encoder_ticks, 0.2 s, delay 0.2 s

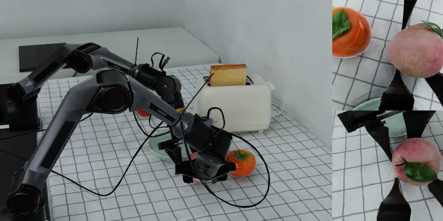R joints -8 123 -81 50 61 -115, 419 -200 29, 10 64 -76, 99 -16 0, 55. L joints -40 142 -124 -21 51 43, 413 -125 24, 13 -46 -88, -96 -27 0, 47. Camera 57 -1194 679, 24 88 -40, 96 -26 0
1962,3446,1132,2614,2737,740,55,1598,3665,642,1814,2631,2540,47

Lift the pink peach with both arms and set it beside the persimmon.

1957,3447,1132,2608,2736,741,55,1603,3650,673,1805,2614,2557,48
